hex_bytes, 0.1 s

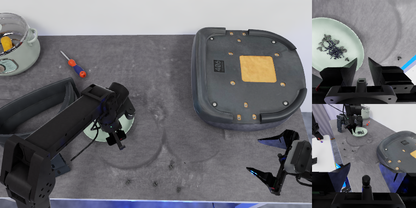R 261 667 213, -70 57 43, 52 -1 86, 87. L -161 798 326, -1 100 -3, 48 -2 -88, 34. Camera 850, -2 87 49, 100 2 0

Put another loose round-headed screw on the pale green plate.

8008008008008008000027A397D8087FA7F97AC9C2
